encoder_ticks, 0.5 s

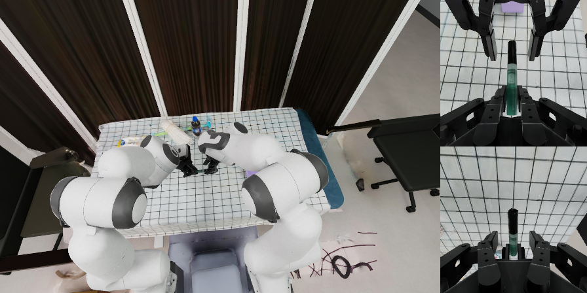R joints 4 4 16 -139 48 142 24, 456 -16 147, -2 49 -87, -100 -3 0, 45. L joints -1 4 -16 -142 -52 145 70, 454 49 132, 1 -50 -87, -100 -4 1, 15. Camera -135 -48 1167, 57 -4 -82, -10 -99 -2
2095,2095,2226,465,2595,3668,2318,45,2038,2099,1871,433,1458,3693,2843,15

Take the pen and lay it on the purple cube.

2102,2123,2234,470,2617,3694,2301,45,2038,2099,1871,433,1458,3693,2843,0
